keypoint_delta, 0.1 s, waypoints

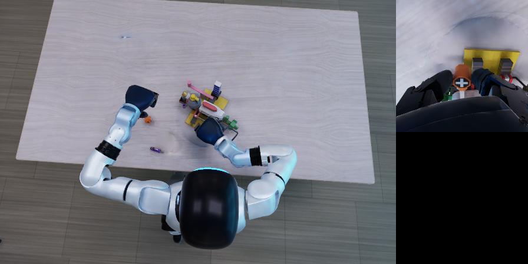R 47 901 212, 13 97 23, -89 1 46, 22, tips -16 75 127, -16 106 125, -51 51 54. L -176 805 272, -1 100 -2, 53 3 85, 26, tips 2 65 127, 3 98 132, 43 43 56. Camera 996, 0 97 23, 100 0 0

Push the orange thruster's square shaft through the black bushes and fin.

R506500508479500512518499492i500500500m500500500 L499500500504500505499500495t500501500i500498499m500500500
